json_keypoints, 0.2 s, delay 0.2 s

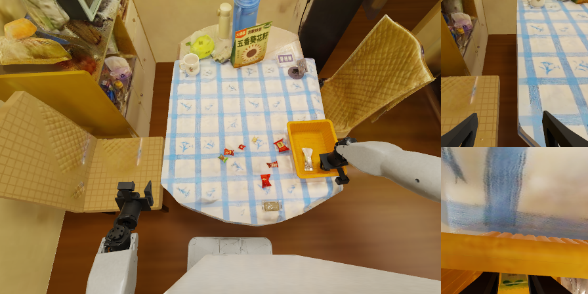R 474 -411 23, 0 -1 -100, -17 98 -1, 26. L 348 344 188, 89 0 -47, 0 -100 0, 61. Base. Head 0 66. Camera 161 59 959, 40 0 -92, 0 -100 0
{"right": {"points": [473.8, -409.8, 142.9, 477.8, -432.9, 23.0, 469.9, -388.1, 22.7]}, "left": {"points": [241.8, 343.7, 243.7, 348.1, 303.6, 187.9, 347.9, 384.4, 187.9]}, "base": [0.0, 0.0, 0.000], "head": [0.000, 1.160]}

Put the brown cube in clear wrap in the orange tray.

{"right": {"points": [474.4, -409.9, 141.5, 479.7, -439.3, 21.4, 469.2, -379.7, 21.6]}, "left": {"points": [241.9, 343.6, 243.6, 348.2, 303.4, 187.8, 348.1, 384.5, 187.9]}}
